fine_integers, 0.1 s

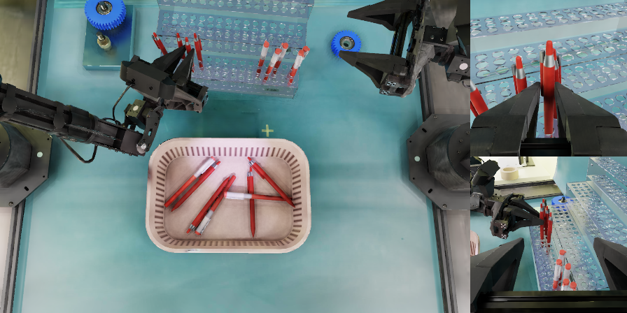R 145 -182 268, 26 96 -12, 96 -27 0, 63. L 188 85 124, 90 -41 -13, -41 -91 0, 11. Camera -161 6 793, 21 -2 -98, 0 -100 2
14521,-18156,26783,-15059,-11522,-13355,6304,18782,8498,12368,21207,-4612,18648,1071

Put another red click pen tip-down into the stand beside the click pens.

14510,-18159,26779,-15054,-11522,-13350,6352,18782,8573,11707,21201,-4604,18671,0
